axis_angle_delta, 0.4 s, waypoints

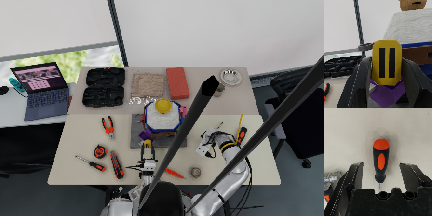R 319 -245 58, 16 -15 -98, 66 75 0, 46. L 266 62 164, 96 3 28, 7 -99 -14, 30. Camera -2 0 981, 49 -1 -87, -1 -100 0

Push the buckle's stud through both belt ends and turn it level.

right gripper: 4.6
left position: 0.6 -4.6 -0.7; rotation: -0.40 -0.88 -0.24 7.2; gripper: 0.0
